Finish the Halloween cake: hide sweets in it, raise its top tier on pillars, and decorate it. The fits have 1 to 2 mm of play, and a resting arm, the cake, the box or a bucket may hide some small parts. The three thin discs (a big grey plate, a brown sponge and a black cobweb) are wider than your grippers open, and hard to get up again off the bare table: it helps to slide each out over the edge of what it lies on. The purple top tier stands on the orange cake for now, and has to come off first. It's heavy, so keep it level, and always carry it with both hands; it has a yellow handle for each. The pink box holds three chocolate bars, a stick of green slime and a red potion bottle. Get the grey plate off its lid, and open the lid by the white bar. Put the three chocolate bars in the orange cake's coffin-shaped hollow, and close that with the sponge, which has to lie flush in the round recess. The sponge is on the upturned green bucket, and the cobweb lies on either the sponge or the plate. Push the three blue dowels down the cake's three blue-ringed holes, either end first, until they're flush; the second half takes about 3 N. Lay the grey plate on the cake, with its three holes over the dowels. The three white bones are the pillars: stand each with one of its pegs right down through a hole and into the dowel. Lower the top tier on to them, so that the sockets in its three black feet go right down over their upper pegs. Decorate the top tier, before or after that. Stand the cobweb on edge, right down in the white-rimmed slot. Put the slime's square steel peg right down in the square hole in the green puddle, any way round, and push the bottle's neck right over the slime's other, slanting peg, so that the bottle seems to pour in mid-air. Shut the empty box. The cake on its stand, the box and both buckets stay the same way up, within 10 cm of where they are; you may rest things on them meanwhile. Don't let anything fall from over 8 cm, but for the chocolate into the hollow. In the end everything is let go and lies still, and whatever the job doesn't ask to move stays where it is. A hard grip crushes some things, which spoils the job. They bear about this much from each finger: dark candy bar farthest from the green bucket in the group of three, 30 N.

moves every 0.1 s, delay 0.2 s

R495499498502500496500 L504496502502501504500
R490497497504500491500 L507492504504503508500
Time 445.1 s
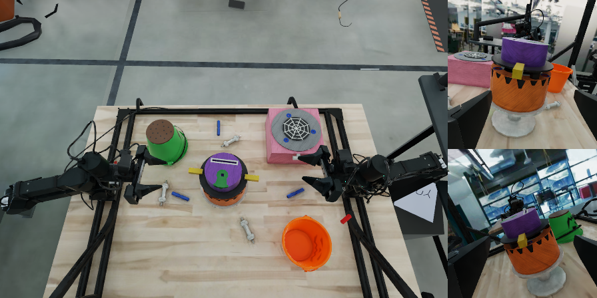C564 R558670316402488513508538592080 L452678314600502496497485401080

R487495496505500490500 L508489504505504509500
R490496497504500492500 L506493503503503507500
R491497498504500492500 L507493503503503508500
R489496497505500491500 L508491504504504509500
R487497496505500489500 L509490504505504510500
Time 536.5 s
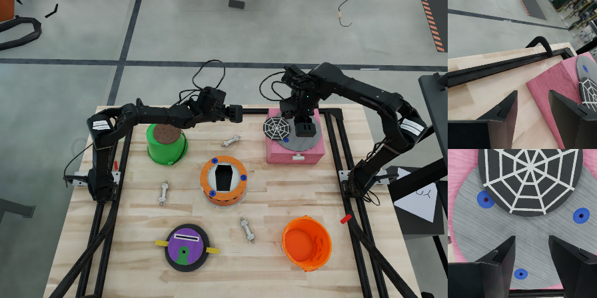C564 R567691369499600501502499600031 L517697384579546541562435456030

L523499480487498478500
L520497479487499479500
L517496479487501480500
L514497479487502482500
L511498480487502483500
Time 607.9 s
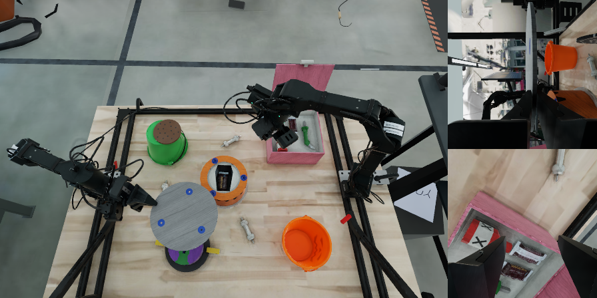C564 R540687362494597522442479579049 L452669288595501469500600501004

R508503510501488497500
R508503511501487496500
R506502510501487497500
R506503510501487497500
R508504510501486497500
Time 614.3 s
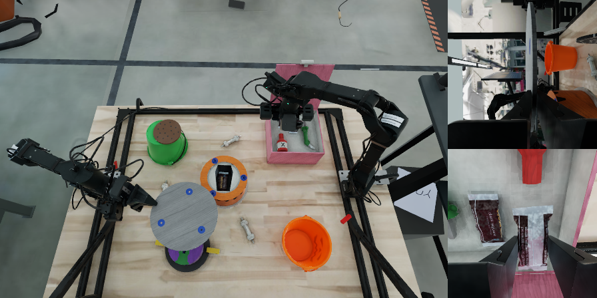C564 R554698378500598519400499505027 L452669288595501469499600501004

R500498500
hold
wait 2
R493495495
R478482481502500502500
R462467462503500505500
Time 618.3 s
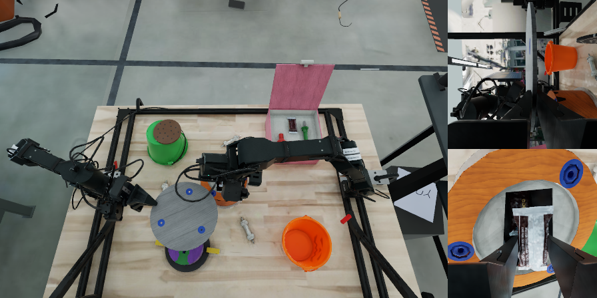C564 R498684315473594519404472505027 L452669288595501469500600501004

R500505500
R500504500
R500505500
R500504499
R500504499
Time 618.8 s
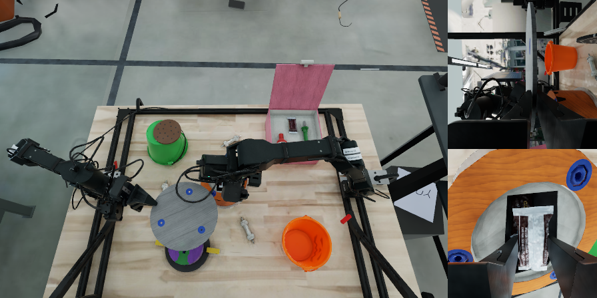C564 R498686315473594519404472505027 L452669288595501469500600501004

R500505500
R500502501
hold
hold
hold
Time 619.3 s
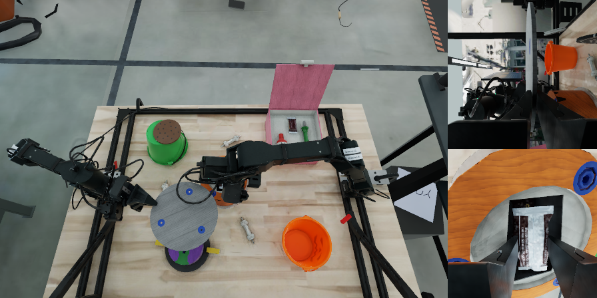C564 R498688314473594519404472504027 L452669288595501469500600501004

R500500500500500500514
R500499500500500501509
R500500500500500500505
hold
hold
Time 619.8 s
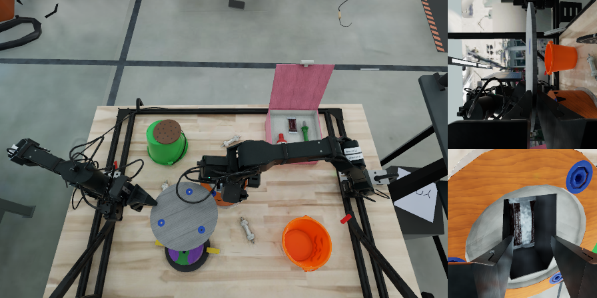C564 R498687315471594519405470504035 L452669288595501469500600501004

hold
hold
R500495500
R501489501
R501485501
R501483501
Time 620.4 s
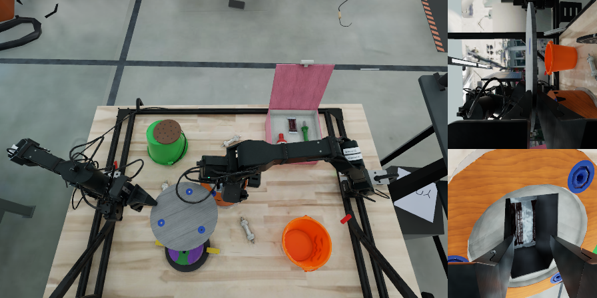C564 R499686315474595519404472504034 L452669288595501469500600501004

R501484500
R500484501
R500486501
R504491505501500500516
R508495508502499499516
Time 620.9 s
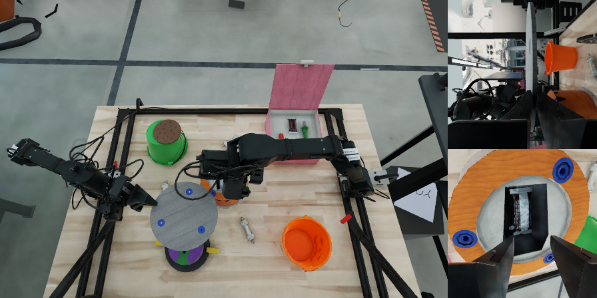C564 R499679315473594519404472505034 L452669288595501469500600501004

R510496509501499499510
R510495510501500499500
R511496510
R510497509501500499500
R508498508
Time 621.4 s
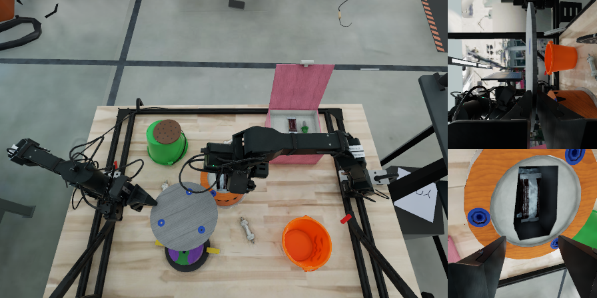C564 R504677319476595521403475504049 L452669288595501469500600501004

R504497504
R504498505501500499500
R505499506
R506499507
R505500506
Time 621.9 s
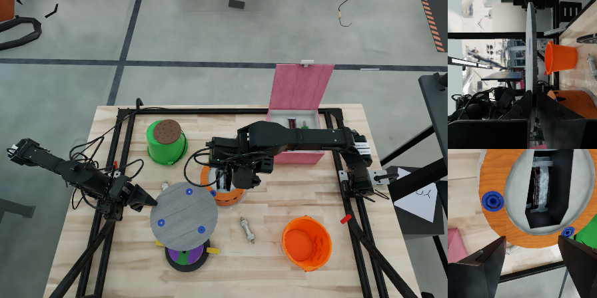C564 R508677322478595522403477503049 L452669288595501469500600501004

R504500505
R504499505500500500500
R504499503
R503499503
R502499503500500500500
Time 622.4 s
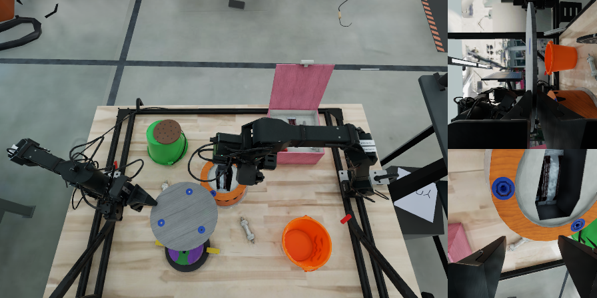C564 R510677325479595522403477503049 L452669288595501469500600501004

R502499503
R502499504
R503499504
R503499503501499500500
R503499503
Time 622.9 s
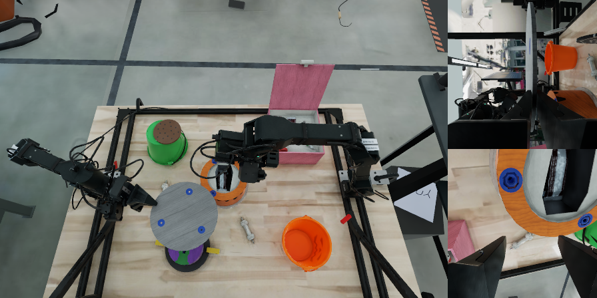C564 R512677327479595522402478503049 L452669288595501469500600501004

R502500503
R502499503
R502499504
R501498503
hold
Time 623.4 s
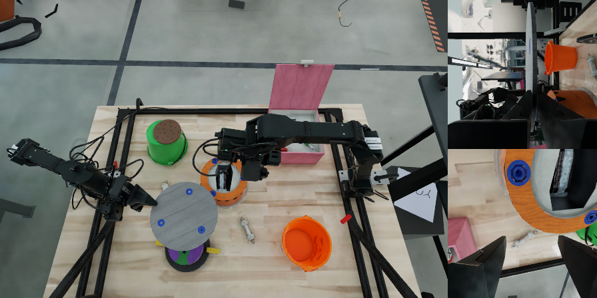C564 R513677328480595522402479502049 L452669288595501469500600501004

hold
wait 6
R502501504500500499500
R508505519501500498500
R517509538501500496500
R527514554501500495500
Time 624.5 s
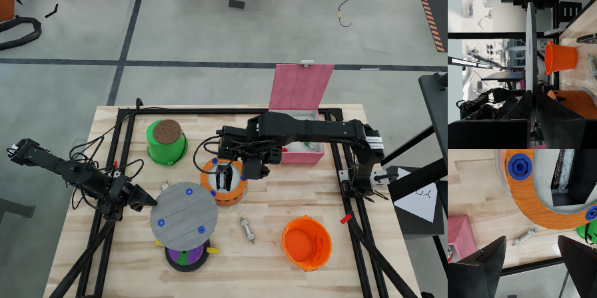C564 R515678331480595523402479502049 L452669288595501469500600501004

R538517563501499494500
R549521565500499493500
R558523563500499492500
R564525556499499493500
R566524546498499494500
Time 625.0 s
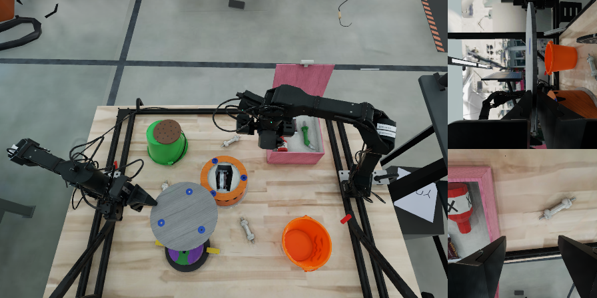C564 R535686362491597523400490502049 L452669288595501469500600501004

R563522535498499495500
R554519524498499496500
R542515515498499497500
R525510507
R509504502
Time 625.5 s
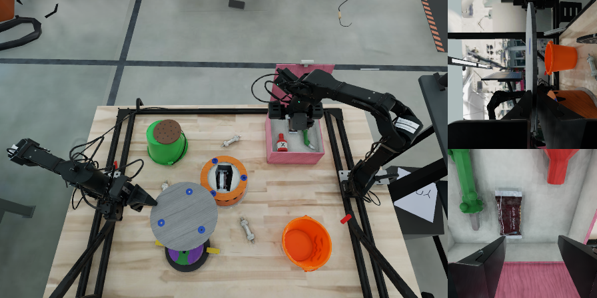C564 R564696378499598520400499500049 L452669288595501469500600501004

R502501500
hold
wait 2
R501506499500501499492
R501512499500502499492
R500516499500503500495
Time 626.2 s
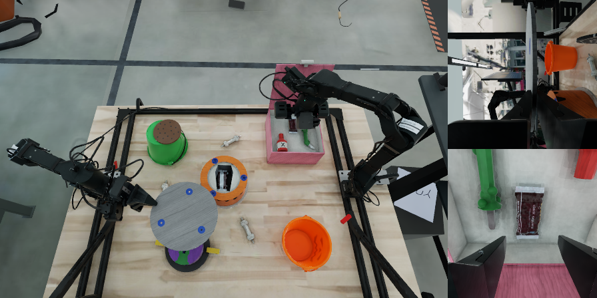C564 R567698378499598519400499500047 L452669288595501469500600501004

R500516499500504500500
R500514499500503500500
R500512500
R500513500
R500515500
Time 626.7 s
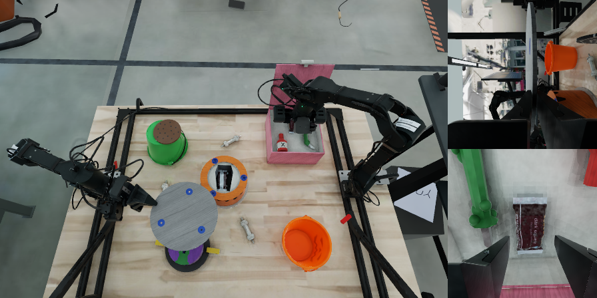C564 R566705378499598520400498505042 L452669288595501469500600501004

R500515500
R500509500500501499479
R500503500500500499479
R500500501500500500486
R500500500500500500492
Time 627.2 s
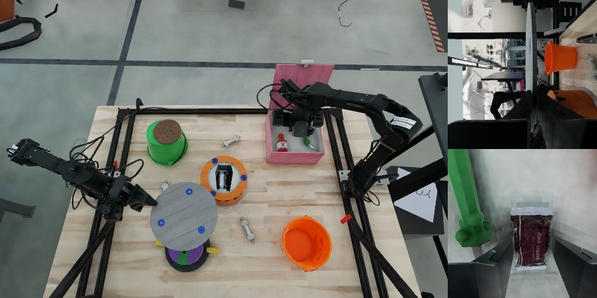C564 R566710378500598520400499504030 L452669288595501469500600501004

R500500500500500500492
R500500500500500500492
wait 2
R500494500
R500488500
R500484500
R500485500
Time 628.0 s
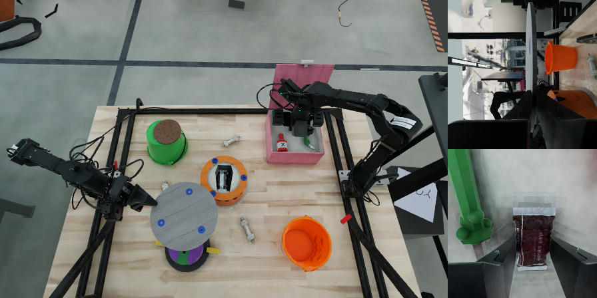C564 R566708378500598520400499505030 L452669288595501469500600501004

R500487500
R500487500
R500486500
R500485500
R500485500
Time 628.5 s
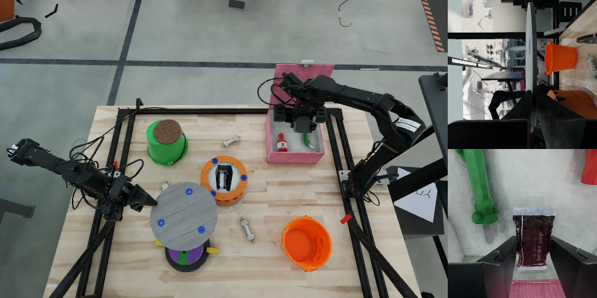C564 R567701378500598519400499505030 L452669288595501469500600501004

R500487500
R500493500
R500498500
hold
hold
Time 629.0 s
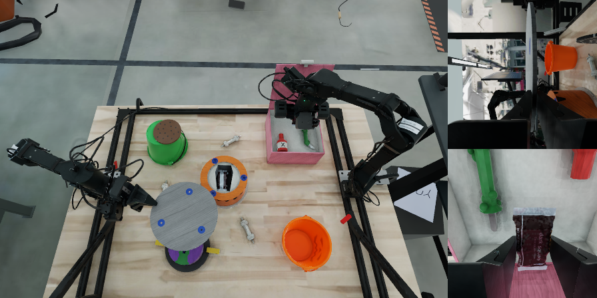C564 R567696378500598519400499505030 L452669288595501469500600501004

hold
R494496498
R479487490500500502490
R459476479501500504490
R446467467501500506490
R442463455500500507490
R446462446499500507490
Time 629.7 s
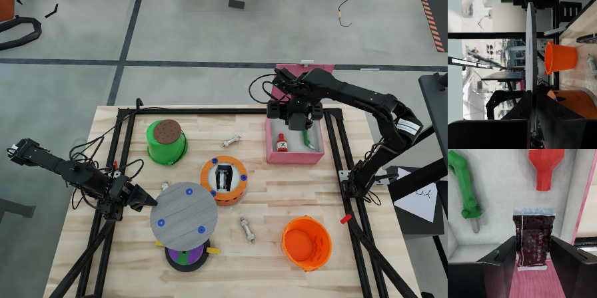C564 R552688370495598521400495504030 L452669288595501469500600501004

R456465444499500506490
R469472451499500505490
R483484469
R493494488
R499500498
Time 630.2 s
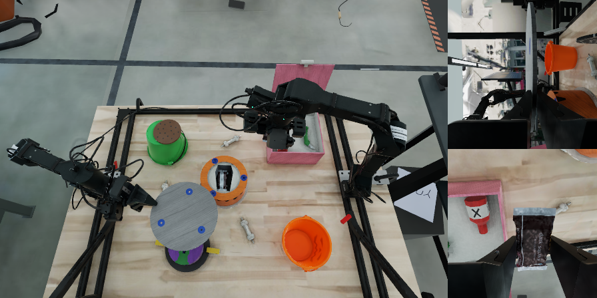C564 R533672346486597520401485504030 L452669288595501469500600501004

hold
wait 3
R491500496500500501490
R469502483500500503490
R445505463500500506490
R430508445500500508490
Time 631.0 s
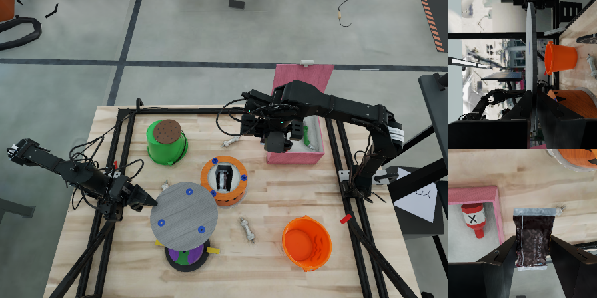C564 R528673344485597520401484504030 L452669288595501469500600501004

R432512434500500509490
R445514436499500507490
R466510454499500505490
R486504481
R497500497
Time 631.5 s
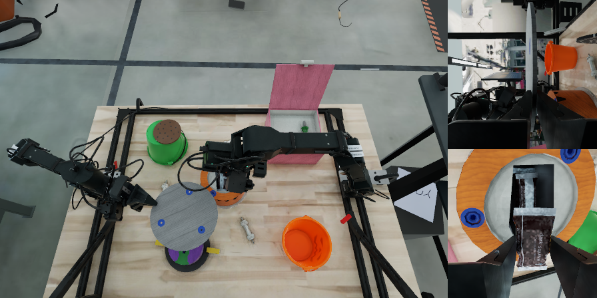C564 R499679315473595519404472504030 L452669288595501469500600501004

hold
hold
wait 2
R500504501
R500507500
R500508500
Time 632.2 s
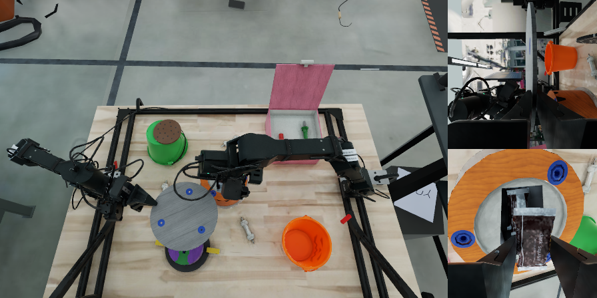C564 R498679314473594519404472504030 L452669288595501469500600501004

R500506500
R499505500
R500505500
R500504500
R500504499
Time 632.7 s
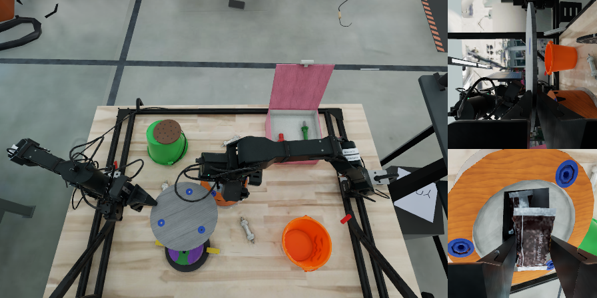C564 R498683314473594519404472504030 L452669288595501469500600501004

R500504500
R500504500
R500505500
R500504499
R500505500
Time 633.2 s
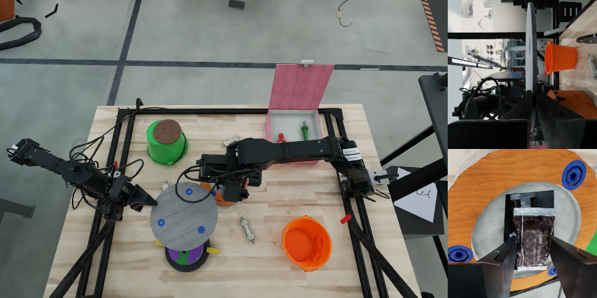C564 R498685315473594519404472504030 L452669288595501469500600501004

R500505499
R500504499
R500504500
R500504500
hold
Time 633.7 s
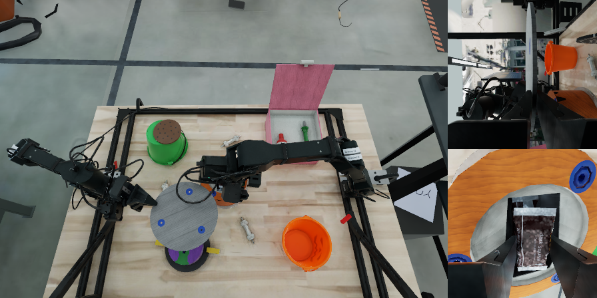C564 R498687314473594519404472504030 L452669288595501469500600501004

hold
hold
hold
R500500500500500500514
R500500500500500500506
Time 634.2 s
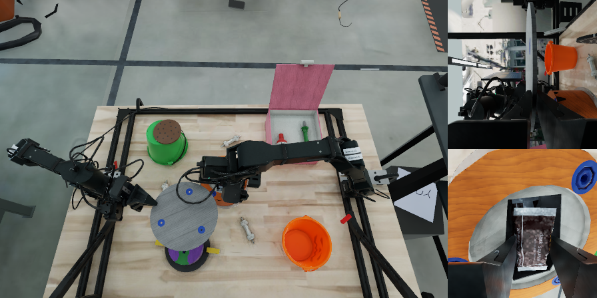C564 R498688314473594519404471504030 L452669288595501469500600501004

hold
hold
hold
hold
hold
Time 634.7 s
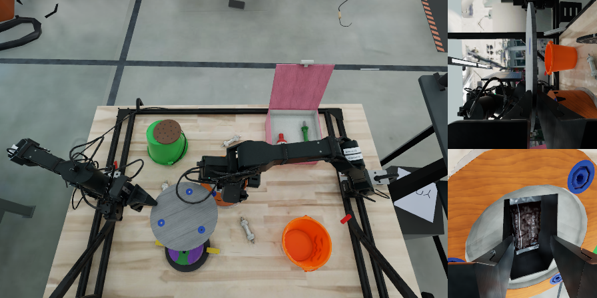C564 R498688315472594519405470504034 L452669288595501469500600501004

R500494500
R500488501499501501500
R500484501
R498484500499502502500
R498484500499502502500
R499484501
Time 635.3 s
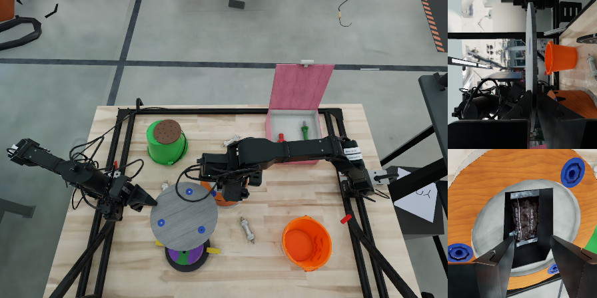C564 R498683315472594519404471505034 L452669288595501469500600501004

R499487501499501501500
R497490502496508505490
R494493504493514508490
R493494507491516509494
R493494507491515509500
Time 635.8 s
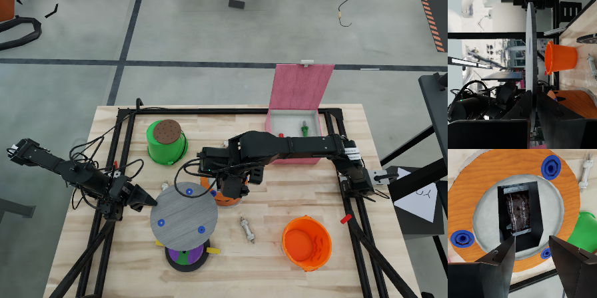C564 R498677316469593518408466517026 L452669288595501469500600501004

R493495508491516510500
R492496508491516510500
R492497508490516509500
R492498510490515509500
R492498510490515509500
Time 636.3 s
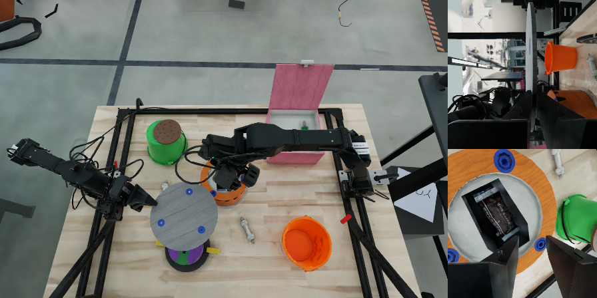C564 R495676320459590513422458547025 L452669288595501469500600501004

R491498510490515509500
R492498510489515509500
R491499509489515509500
R491500509488514509500
R491500510488514509500
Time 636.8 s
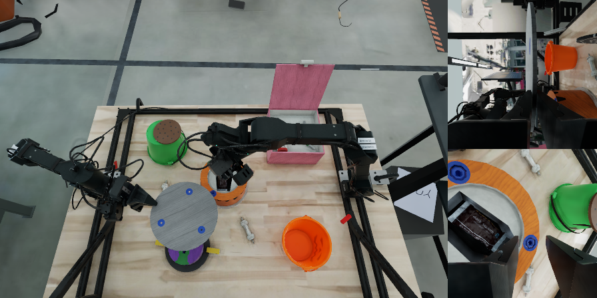C564 R492676326449586510445459572025 L452669288595501469500600501004

R491500511488514509500
R491500512488514508500
R491500511488513509500
R491500511487513509500
R491501511487513509500
